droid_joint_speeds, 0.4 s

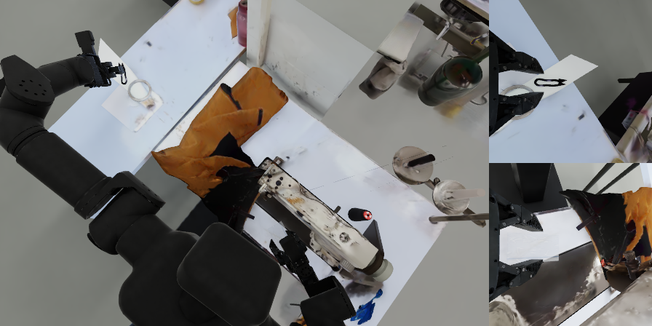R joints 18 -66 28 -150 -24 56 12, 198 -124 31, 16 47 -87, 94 -34 -1, 60. L joints 0 105 -53 -77 144 12 11, 257 796 95, 29 41 -87, 82 -58 0, 41. Camera 169 36 1076, 15 12 -98, 65 -76 0

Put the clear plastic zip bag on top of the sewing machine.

[0.06, -0.38, -1.09, -0.35, -1.55, 0.41, -0.21, 0.50, 0.00, 0.00, 0.00, 0.00, 0.00, 0.00, 0.00, 0.61]
